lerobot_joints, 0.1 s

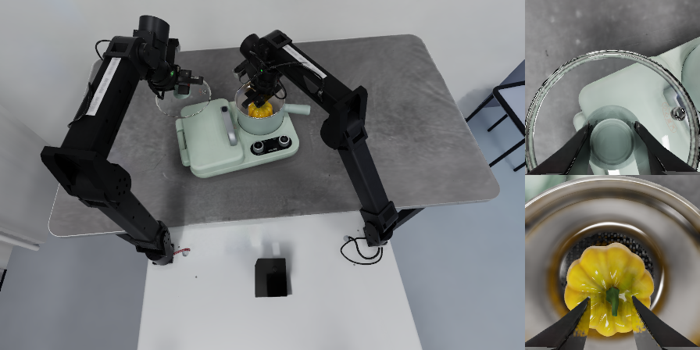R joints 35 134 138 -78 -2 -7, 420 -12 127, 19 13 -97, 66 -75 3, 29. L joints -14 93 99 -63 1 0, 392 211 242, 49 -11 -86, -22 -97 0, 30. Camera -195 21 816, 46 -2 -89, -8 -100 -2
{"right_j1.pos": 34.6, "right_j2.pos": 134.1, "right_j3.pos": 138.1, "right_j4.pos": -78.1, "right_j5.pos": -1.8, "right_j6.pos": -6.6, "right_grip.pos": 33, "left_j1.pos": -14.4, "left_j2.pos": 92.9, "left_j3.pos": 98.6, "left_j4.pos": -63.0, "left_j5.pos": 0.5, "left_j6.pos": -0.3, "left_grip.pos": 33}

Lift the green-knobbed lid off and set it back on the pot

{"right_j1.pos": 34.7, "right_j2.pos": 130.3, "right_j3.pos": 138.0, "right_j4.pos": -78.2, "right_j5.pos": -1.7, "right_j6.pos": -6.6, "right_grip.pos": 35, "left_j1.pos": -14.4, "left_j2.pos": 92.9, "left_j3.pos": 98.6, "left_j4.pos": -63.0, "left_j5.pos": 0.5, "left_j6.pos": -0.3, "left_grip.pos": 0}
